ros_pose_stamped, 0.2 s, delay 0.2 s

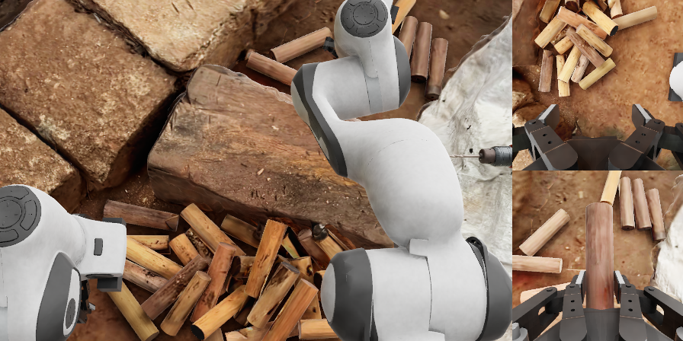R 788 -224 149, 29 -11 -95, -30 -95 2, 32. L 327 206 331, 0 -3 -100, -100 -2 0, 85. Camera 144 -42 1326, 33 1 -94, 2 -100 0
right_pose: {position: {x: 0.7876, y: -0.2242, z: 0.1493}, orientation: {x: 0.976, y: -0.149, z: 0.152, w: 0.035}}
right_gripper: {position: 0.0316}
left_pose: {position: {x: 0.3267, y: 0.2060, z: 0.3310}, orientation: {x: 0.713, y: -0.701, z: 0.010, w: 0.009}}
left_gripper: {position: 0.0850}

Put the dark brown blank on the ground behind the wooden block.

right_pose: {position: {x: 0.8189, y: -0.2396, z: 0.1003}, orientation: {x: 0.979, y: -0.139, z: 0.147, w: 0.021}}
right_gripper: {position: 0.0000}
